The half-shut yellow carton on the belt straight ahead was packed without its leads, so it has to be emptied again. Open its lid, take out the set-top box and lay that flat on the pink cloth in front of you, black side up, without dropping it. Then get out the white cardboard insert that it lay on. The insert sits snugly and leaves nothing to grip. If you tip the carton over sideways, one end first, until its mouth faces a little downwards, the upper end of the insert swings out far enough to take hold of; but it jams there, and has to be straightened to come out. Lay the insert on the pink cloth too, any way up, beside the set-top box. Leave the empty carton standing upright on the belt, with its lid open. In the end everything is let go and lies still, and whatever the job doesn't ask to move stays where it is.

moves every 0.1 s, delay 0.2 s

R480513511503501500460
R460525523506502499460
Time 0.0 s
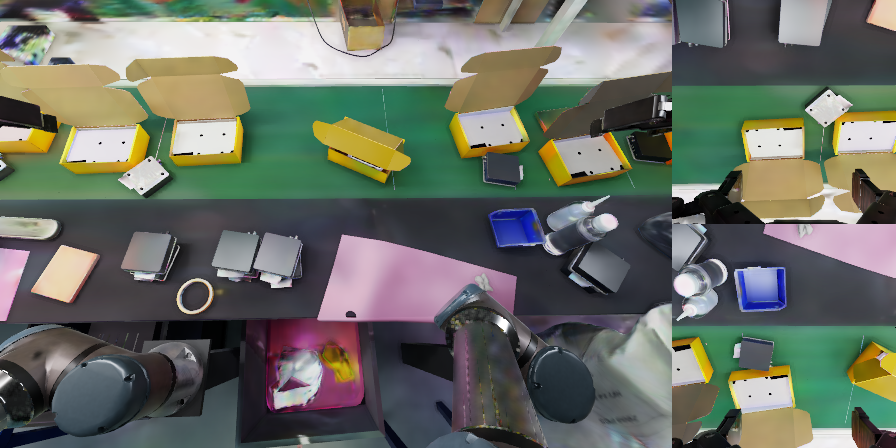C568 R611586324498589546400499498088 L388582320499587550400499500088

R441537533509503499460
R428544540512504499490
R421548543513505499460
R418550544514505499460
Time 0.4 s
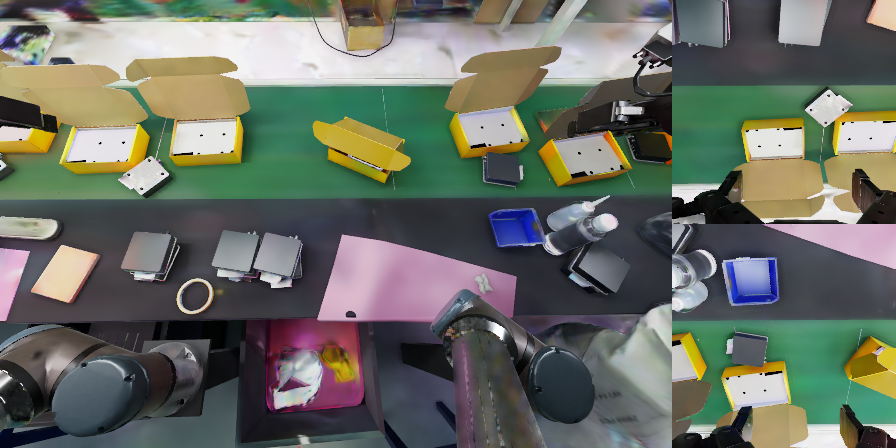C568 R604591328499587549400499499065 L388582320499587550400499500088

R416551545514505499460
R415551544514505499460
R414552544514505499467
R414552544514505500482
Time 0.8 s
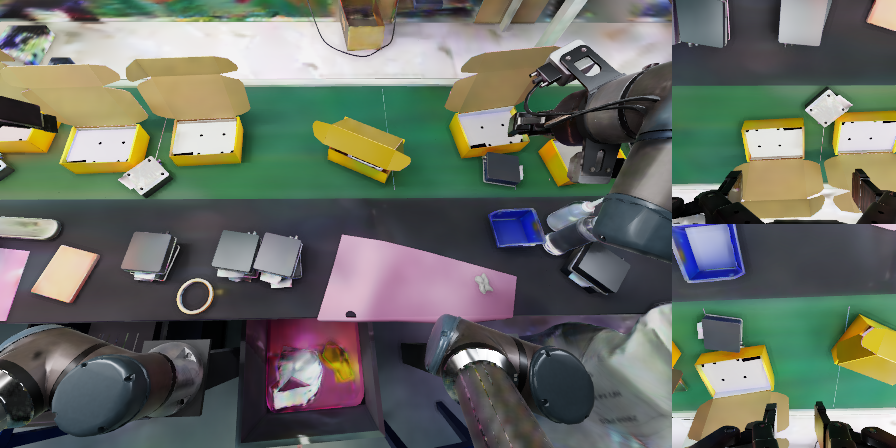C568 R587601338502582557400500503034 L388582320499587550400499500088

R413553540513506499492
R413554537513506499493
R412556530513508499500
R411558524512510499500
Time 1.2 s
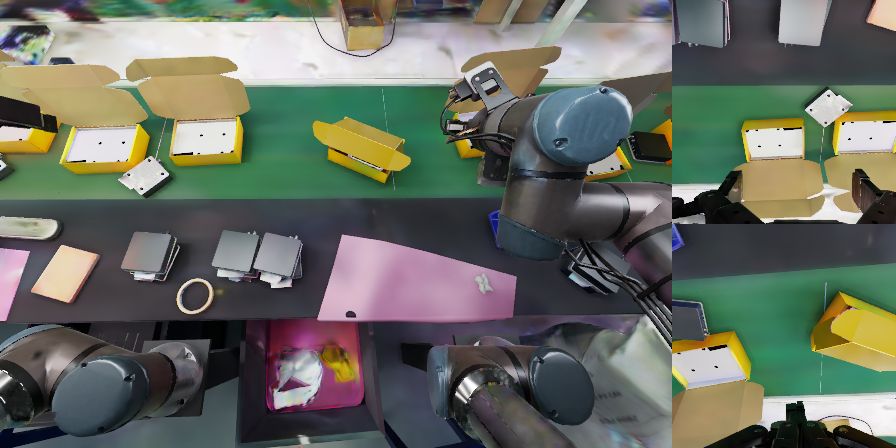C568 R564615350506574567400501508001 L388582320499587550400499500088

R411560515512513498500
R411561508512515498500
R411562500511517498500
R412563494511518498500
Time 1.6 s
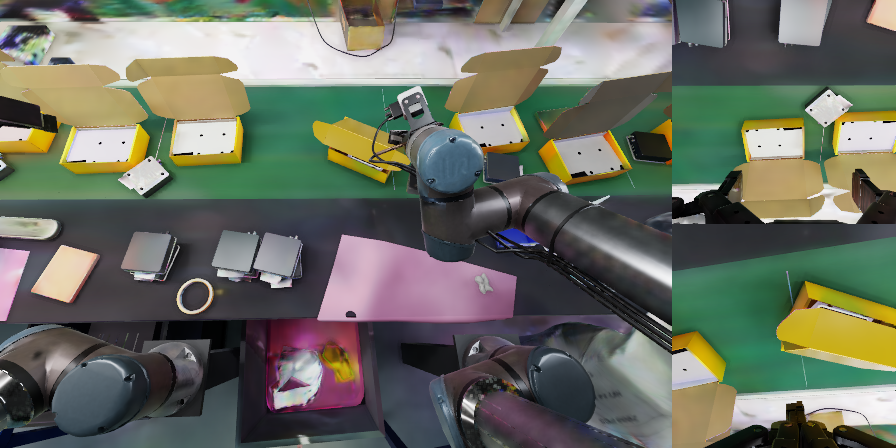C568 R544629356513567573401501516000 L388582320499587550400499500088

R415565492510519497500
R418567491510519497500
R439569498510515497500
R460571504509510497500
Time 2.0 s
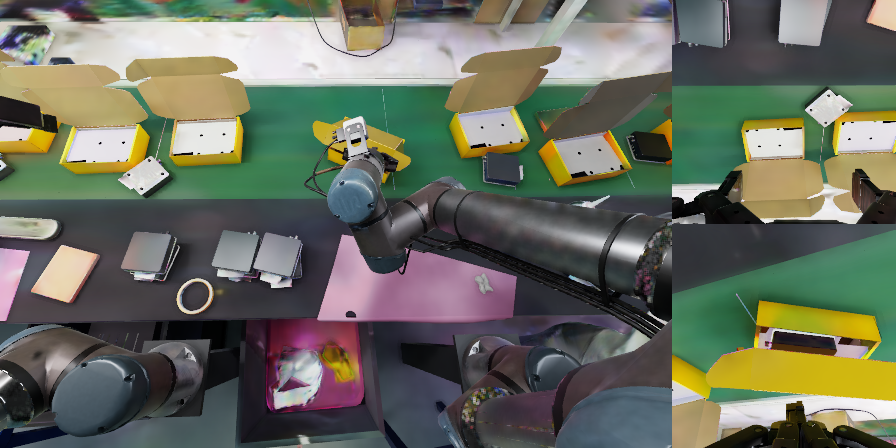C568 R523644356525561575405501531000 L388582320499587550400499500088

R478554506507506498500
R490537505505503499500
R495521503503501499500
R498511502
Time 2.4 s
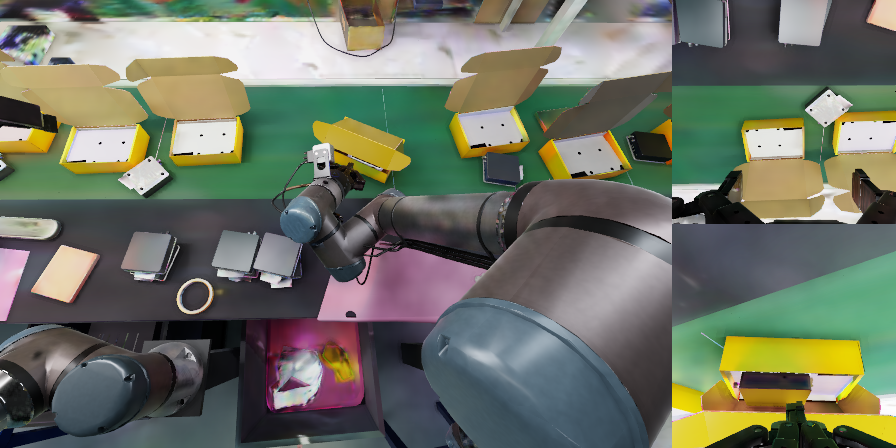C568 R512659356534555576408500540000 L388582320499587550400499500088

R499505501
R499503501
hold
hold
